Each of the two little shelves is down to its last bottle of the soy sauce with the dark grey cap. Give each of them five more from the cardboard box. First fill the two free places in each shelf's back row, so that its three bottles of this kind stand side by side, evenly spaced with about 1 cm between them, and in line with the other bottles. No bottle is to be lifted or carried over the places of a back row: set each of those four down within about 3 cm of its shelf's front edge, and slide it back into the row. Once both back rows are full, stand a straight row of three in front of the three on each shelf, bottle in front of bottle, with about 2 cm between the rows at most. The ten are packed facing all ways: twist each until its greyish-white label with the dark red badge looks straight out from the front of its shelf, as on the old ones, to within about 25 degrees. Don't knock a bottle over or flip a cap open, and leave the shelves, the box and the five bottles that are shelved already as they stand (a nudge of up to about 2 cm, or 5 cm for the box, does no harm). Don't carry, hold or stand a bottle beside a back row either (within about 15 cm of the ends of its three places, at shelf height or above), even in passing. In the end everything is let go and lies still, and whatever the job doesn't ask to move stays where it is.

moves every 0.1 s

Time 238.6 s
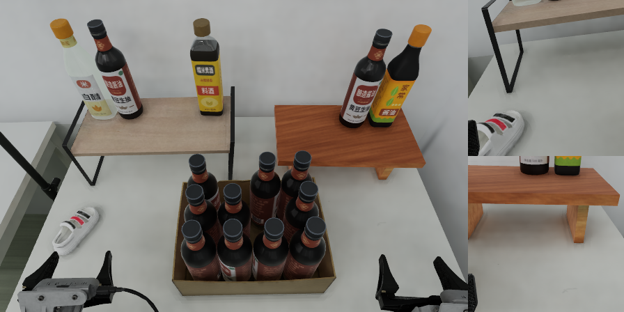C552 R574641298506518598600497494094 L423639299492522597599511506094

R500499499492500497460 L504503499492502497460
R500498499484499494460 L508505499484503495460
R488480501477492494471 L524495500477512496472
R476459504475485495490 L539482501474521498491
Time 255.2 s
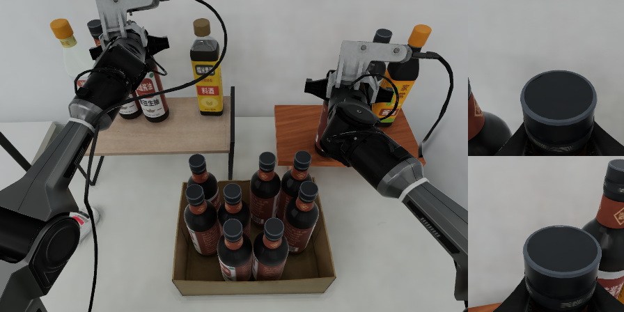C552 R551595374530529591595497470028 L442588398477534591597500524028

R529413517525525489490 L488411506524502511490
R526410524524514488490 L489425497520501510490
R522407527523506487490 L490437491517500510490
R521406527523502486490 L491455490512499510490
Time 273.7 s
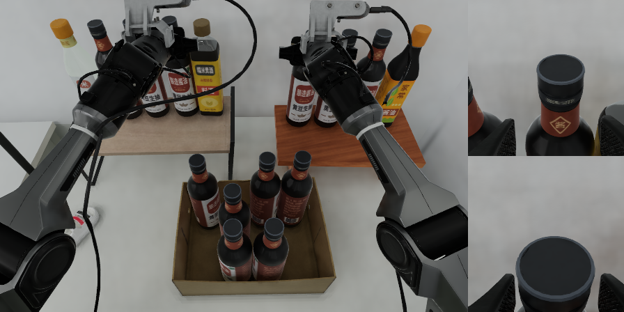C552 R537594397507539592600500492050 L462583389498535594600499502051

R496479465502500502500 L503497498
R496478462501500503500 L502500500
R498482472
R499487482
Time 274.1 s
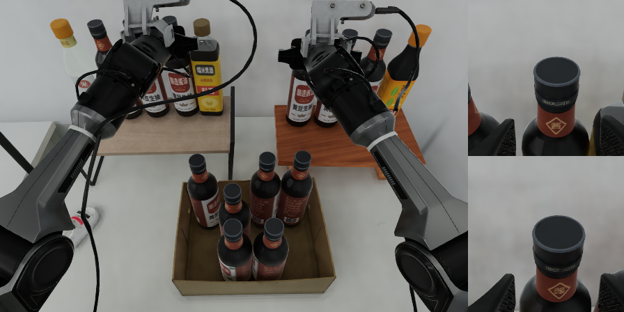C552 R535590388507539592600500492050 L462582389499534594600497502051

R500491490
R500493492
R500493493
R500493493
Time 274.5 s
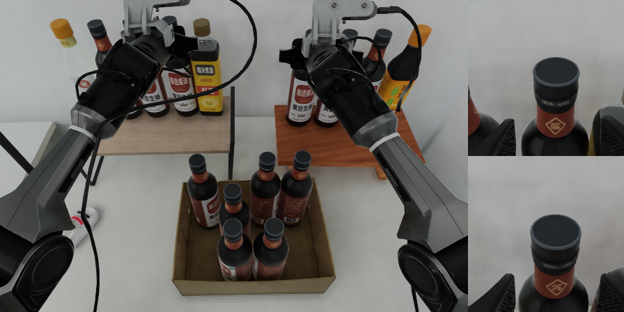C552 R536589387507539592600500492050 L462582389499534594600497501051

R500494494
R499496496
R499499498
hold
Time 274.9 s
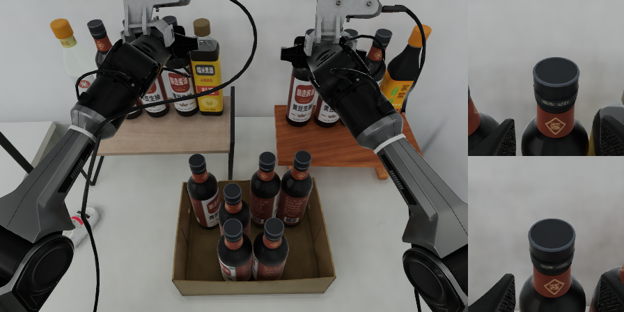C552 R536588386507538592600502492050 L462582389499534594600497501051

hold
hold
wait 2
R500502495500497499500 L503503493500503502500
R499505489500493498500 L506505487499506504500
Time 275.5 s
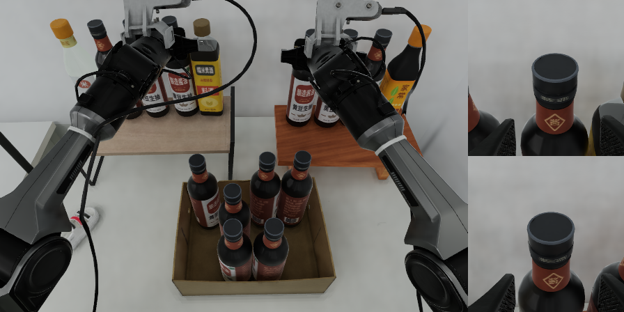C552 R536589384506539592600501493050 L462583388500535594600498500051

R498511477500485499500 L510511472499512503500
R496515468500478500500 L514515460498516502500
R499516465501476502500 L517521447498520500500
R499515466502477504500 L518525440497523499500
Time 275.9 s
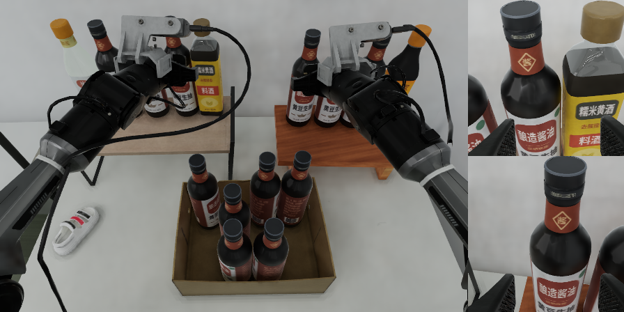C552 R537594373487542590599500514050 L466589373516538591598500482051

R500513471502480504500 L518526440497523499500
R500512475501483505500 L517525443497521498500
R499514476499483505500 L516527445495520499500
R498517475498483506500 L517531445493520499500
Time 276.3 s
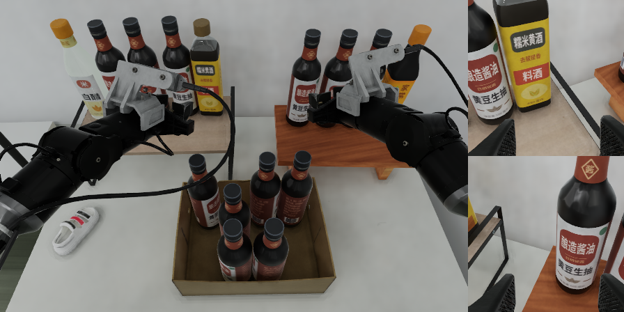C552 R538599361467543584593502536050 L470596351538542582591499458051

R496518469497480507500 L520533441492523499500
R493519464497476508500 L522536436491525498500
R491518454498470510500 L525536431491527498500
R489517446500465512500 L527536427491528497500
